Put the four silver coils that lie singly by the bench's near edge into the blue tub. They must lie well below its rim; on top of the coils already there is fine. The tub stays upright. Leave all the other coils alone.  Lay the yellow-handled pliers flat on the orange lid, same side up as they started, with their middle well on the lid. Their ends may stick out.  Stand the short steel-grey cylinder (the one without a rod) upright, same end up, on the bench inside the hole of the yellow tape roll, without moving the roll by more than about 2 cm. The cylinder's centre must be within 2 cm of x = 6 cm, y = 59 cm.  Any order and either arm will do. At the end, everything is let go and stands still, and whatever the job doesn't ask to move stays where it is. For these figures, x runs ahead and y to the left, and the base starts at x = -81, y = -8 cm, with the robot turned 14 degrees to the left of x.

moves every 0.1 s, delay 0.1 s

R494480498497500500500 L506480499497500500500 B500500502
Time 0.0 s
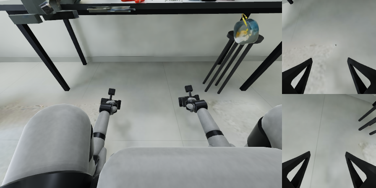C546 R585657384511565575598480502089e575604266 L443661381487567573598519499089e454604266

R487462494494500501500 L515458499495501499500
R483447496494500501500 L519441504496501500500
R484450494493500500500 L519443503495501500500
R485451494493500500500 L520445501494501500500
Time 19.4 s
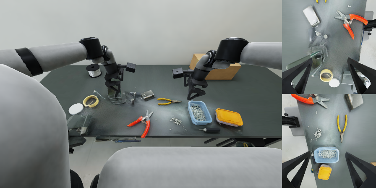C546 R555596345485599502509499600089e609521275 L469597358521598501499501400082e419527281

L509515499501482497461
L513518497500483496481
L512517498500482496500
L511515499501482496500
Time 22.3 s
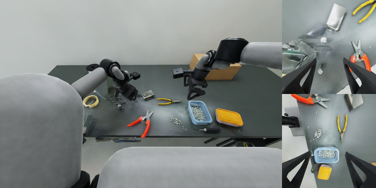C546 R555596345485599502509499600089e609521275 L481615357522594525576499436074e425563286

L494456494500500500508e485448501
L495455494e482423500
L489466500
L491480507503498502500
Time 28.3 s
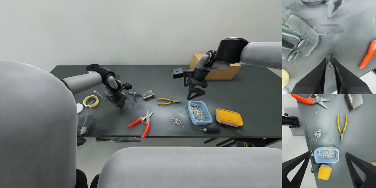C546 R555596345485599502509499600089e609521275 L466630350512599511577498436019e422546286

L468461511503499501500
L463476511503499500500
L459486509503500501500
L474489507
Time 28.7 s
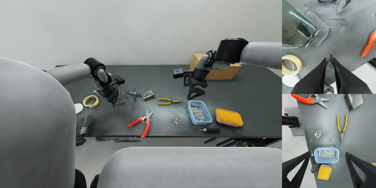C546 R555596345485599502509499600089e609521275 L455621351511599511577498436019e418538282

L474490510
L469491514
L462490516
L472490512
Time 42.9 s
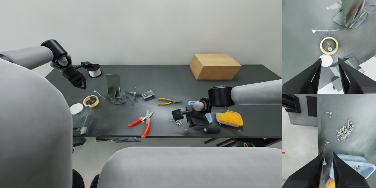C546 R559628318500600499493501600023e606519275 L413605365511598514577501436041e416527278

R496507502
R499507502e502509502
R500506502e503509501
R499503502
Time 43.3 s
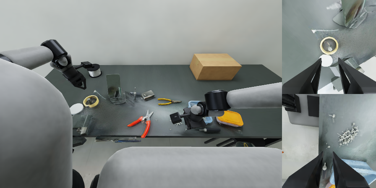C546 R558632317500600499490501600023e605522277 L413605365511598514577501436041e416527278

R499503502
R499503504
R500503504
R499500505
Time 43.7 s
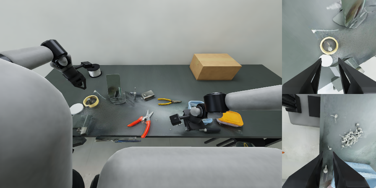C546 R558634316500600498491502600023e606524277 L413605365511598514577501436041e416527278

R499498506
R499497506
R500497506
R500497506
R500498504
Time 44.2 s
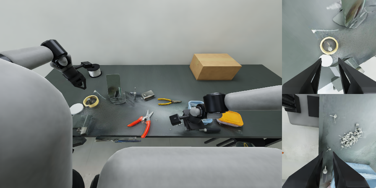C546 R558634316500600499491501600023e606525278 L413605365511598514577501436041e416527278

R500499502
hold
hold
hold
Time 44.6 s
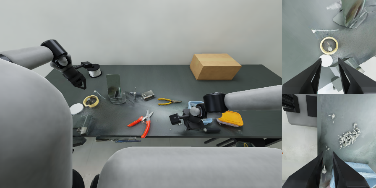C546 R558634317500600500491500600023e606525278 L413605365511598514577501436041e416527278

R500505499500500500505
R501512498500500500505
R501513498
R500510498
R499506499
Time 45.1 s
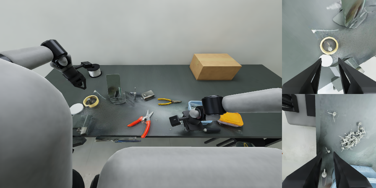C546 R559638317500600500492500600027e605527279 L413605365511598514577501436041e416527278

R499504499
R499501500500500500478
R499500500500500500478
R499499500500500501489
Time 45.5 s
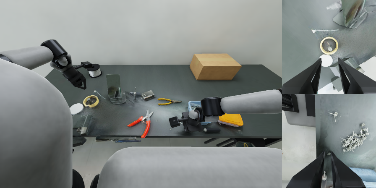C546 R558640317500600500491500600011e605529280 L413605365511598514577501436041e416527278

hold
hold
hold
R499490500500500500507
R500480499
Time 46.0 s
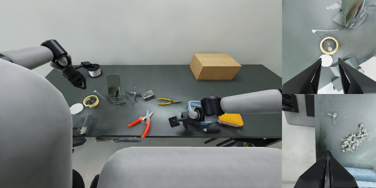C546 R558640317500600500491500600005e605528279 L413605365511598514577501436041e416527278

R501469500500494500500
R503463500499488500500
R510467507500484499500
R514470515500482499500
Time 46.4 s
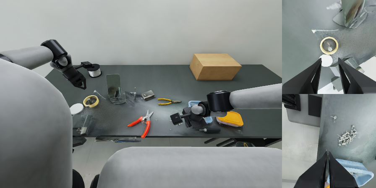C546 R558629318499600501480499598005e606520275 L413605365511598514577501436041e416527278

R521482521500482499500
R527491524500483498500
R528496525500483498500
R524497525500482499500
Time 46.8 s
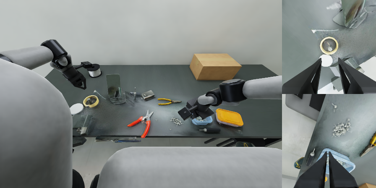C546 R565623326498600501455498589005e606514271 L413605365511598514577501436041e416527278

R524498525499482499500
R524500523499481498500
R521504521499481498500
R518506519499484499500
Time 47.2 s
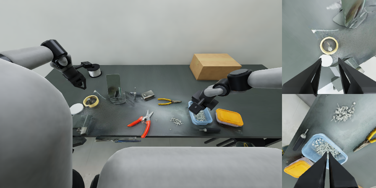C546 R575623337499600502433498574005e605515273 L413605365511598514577501436041e416527278

R511506513499489499500
R504510507499494500500
R500513504500496500500
R501513503500497500500e501512505
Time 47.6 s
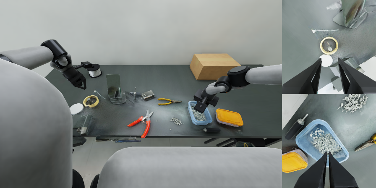C546 R579626342500600501424500565005e604519278 L413605365511598514577501436041e416527278

R501510501e502510503
R502508500499499500500
R504508500499498499500
R503508501
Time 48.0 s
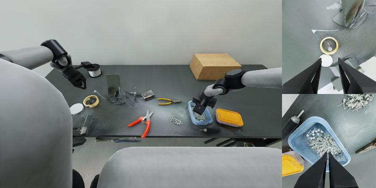C546 R579630343500600501422499563005e604522280 L413605365511598514577501436041e416527278

R499506502
R500506502500498500500
R501503501
hold
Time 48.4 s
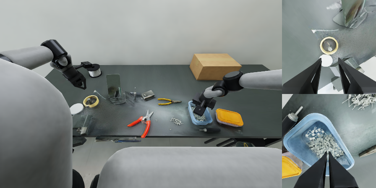C546 R580633343500600500421500561005e604524281 L413605365511598514577501436041e416527278

R499498501
R499498501
R499498501
R499498501
R499498501
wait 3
R500499500500500500520
R500499500500500500520
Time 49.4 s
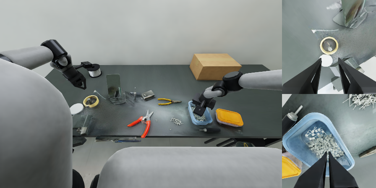C546 R580633343500600500421500561008e604525281 L413605365511598514577501436041e416527278

R500499500500500500513
hold
hold
hold
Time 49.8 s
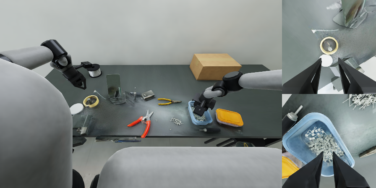C546 R580633343500600500421500561023e604524281 L413605365511598514577501436041e416527278

R492480499500497500500
R484461497500495500500
R474466496501490500500
R472484494501488499500
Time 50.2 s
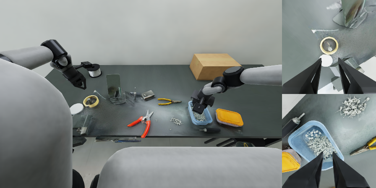C546 R574625343499600502417498556023e604521280 L413605365511598514577501436041e416527278

R472500489498488499500
R467502488498486499506
R466501491499486499506
R468501490499487499500
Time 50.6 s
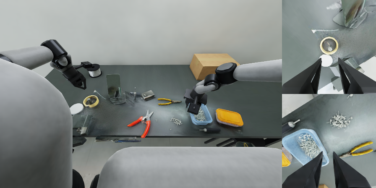C546 R562623341498600502409498541027e602519282 L413605365511598514577501436041e416527278

R469501491499486498500
R469501490499485498500
R468501491499486499500
R468500491500487499500
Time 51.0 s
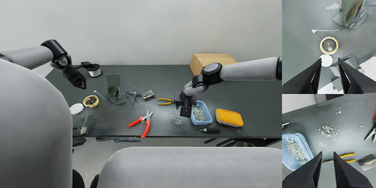C546 R549623338498600501403498523028e598520286 L413605365511598514577501436041e416527278

R468500491500486498500
R468500491500487498500e491508512
R468500492500486499500e489510513
R466501492499486500500
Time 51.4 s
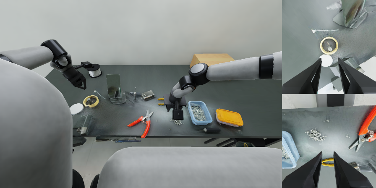C546 R536623336499600502400499504028e593522291 L413605365511598514577501436041e416527278

R469503490499487499500
R473509493500490499500
R480513496500493498500
R485515496499494498500
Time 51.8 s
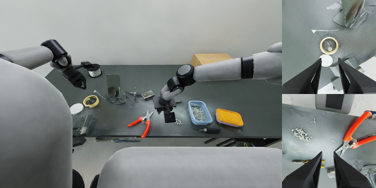C546 R523624333498600501401498488028e588526296 L413605365511598514577501436041e416527278

R489511496499495499500
R495511498
R499511499
R500510500
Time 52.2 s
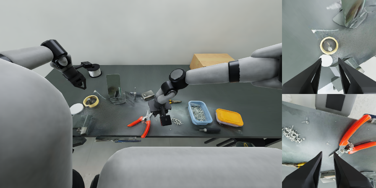C546 R519629332499600501402499482028e585530299 L413605365511598514577501436041e416527278

R500509499
R500508499
R500508499
R500509500
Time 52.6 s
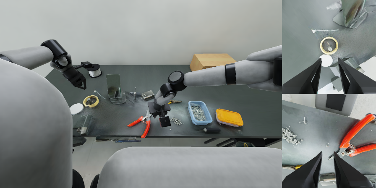C546 R519632332500600501402500481028e584532300 L413605365511598514577501436041e416527278

R501508499
R501505499
R501503499
R502503499
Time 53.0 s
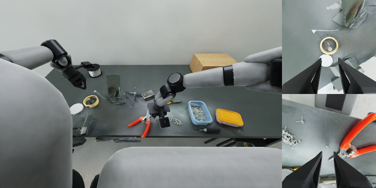C546 R519633332499600501402499482028e584533300 L413605365511598514577501436041e416527278

R502502499
R502502499
R502502499
R501501499
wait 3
R499506499
R498513498
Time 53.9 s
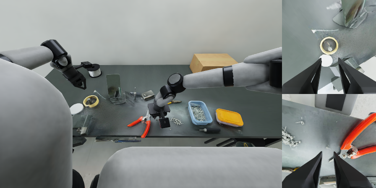C546 R519634332500600501402500482028e584534300 L413605365511598514577501436041e416527278

R499514497
R499510498
R499505501
R499503501
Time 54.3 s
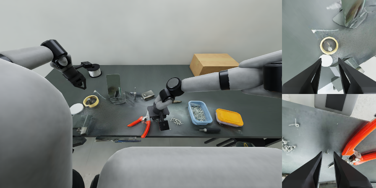C546 R519639331500600500402500482028e583537301 L413605365511598514577501436041e416527278

R499501500500500500477
R499500501500500500477
R500499501501500500489
hold
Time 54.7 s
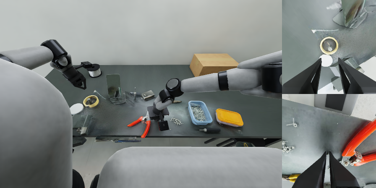C546 R519640331500600500402500482007e583537301 L413605365511598514577501436041e416527278

hold
hold
R500490499
R500480499
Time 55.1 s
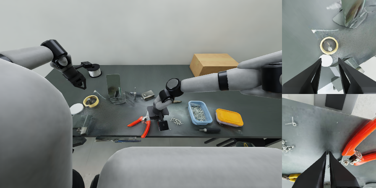C546 R518640332499600501402499482007e583536301 L413605365511598514577501436041e416527278

R504463501500502499500
R510452504500505499500
R522462506501507499500
R533477507502508499500
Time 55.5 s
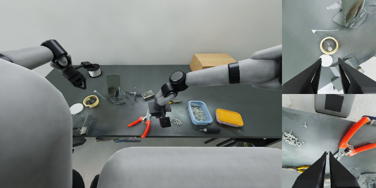C546 R520628331499600500401499486007e586529298 L413605365511598514577501436041e416527278

R538487505501509499500
R538493501499509500500
R536494503500509501500
R537496502500509500500
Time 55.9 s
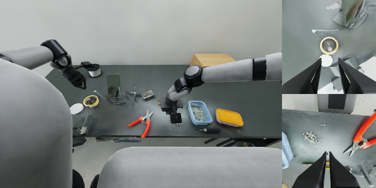C546 R535624333500600501400500498007e594523291 L413605365511598514577501436041e416527278

R537496501500508500500
R536495502500508501500
R538496503500508501500
R539497503500508500500
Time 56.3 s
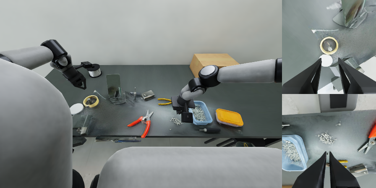C546 R548624333499600500400499509007e599521285 L413605365511598514577501436041e416527278

R540497504500509499500
R539497504500509500500
R539497504501509500500e512499484
R539499503501508500500e512500485
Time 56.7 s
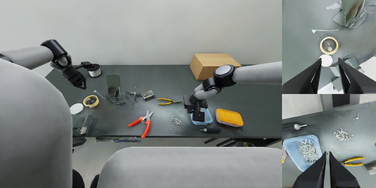C546 R564624334500600500402500520007e603519279 L413605365511598514577501436041e416527278

R534500502500507500500
R523500501500505500500
R512505503500503501500
R507511504
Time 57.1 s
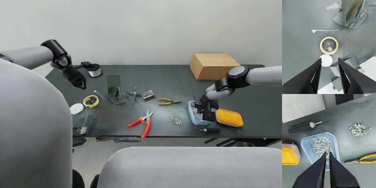C546 R576625334501600500404500529007e606519276 L413605365511598514577501436041e416527278

R506513502
R502510501
R501507503
R502505504
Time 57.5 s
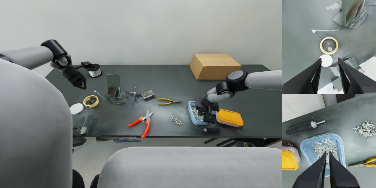C546 R579630334500600500404500529007e606522277 L413605365511598514577501436041e416527278

R501504503
R500504504
R501504504501501500500
R501503504
